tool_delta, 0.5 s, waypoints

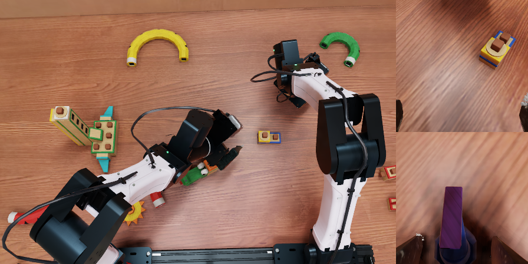R 284 893 450, 39 87 31, 63 0 -78, 55. L 64 824 287, 64 63 45, 58 -1 -81, 91. Camera 908, -1 94 34, 100 1 0

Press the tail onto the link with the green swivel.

R502498500500500500459 L507503501498502500501
